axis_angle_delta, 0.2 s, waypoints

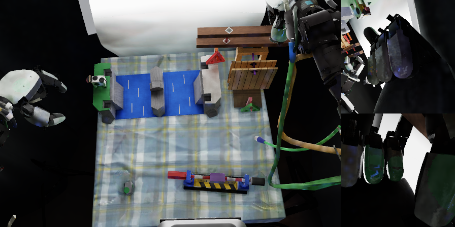R 652 -209 212, 0 46 -89, -100 1 1, 21, tips 51 99 66, 58 55 71, 29 84 -6, 46 77 -14, 60 74 -27. L 488 323 167, 6 -75 -66, 100 1 8, 56, tips 22 -112 81, 27 -33 87, 19 -76 9, 36 -75 -1, 51 -74 -12. Camera 165 -7 924, 36 6 -93, 1 -100 -6

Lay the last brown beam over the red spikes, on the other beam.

right position: 0.1 0.0 -0.5; rotation: 0.62 -0.70 -0.36 0.6; gripper: 0.0; thumb: 0.0 0.0 0.0
left position: 0.0 0.1 0.0; rotation: 0.03 0.90 -0.43 0.5; gripper: 6.0; thumb: 0.0 0.2 0.0; index: 0.0 0.0 0.0
